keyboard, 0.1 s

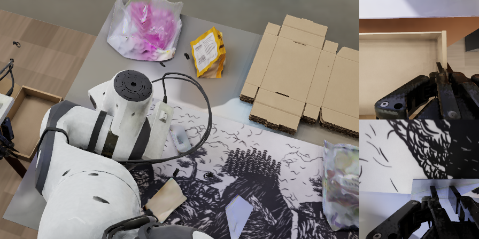R -169 941 388, -26 96 6, -21 0 -98, 22. L -425 985 389, 36 93 -12, -32 0 -95, 5. Camera 960, 0 90 44, 100 0 0

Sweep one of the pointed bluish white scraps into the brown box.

R> a12 w9 e3 L> x5
